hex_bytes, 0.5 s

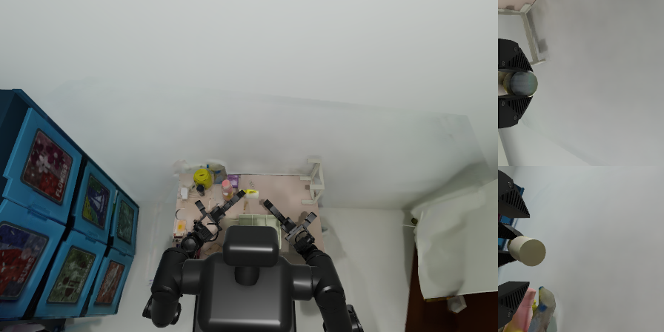R 97 1192 443, -68 -14 72, 9 96 27, 81. L -12 1186 480, 74 -12 66, 7 -97 -25, 26. Camera 1464, 2 88 47, 100 -2 0

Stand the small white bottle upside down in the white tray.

7F77FE81686D8118BC40480081081A75282A76EFFF
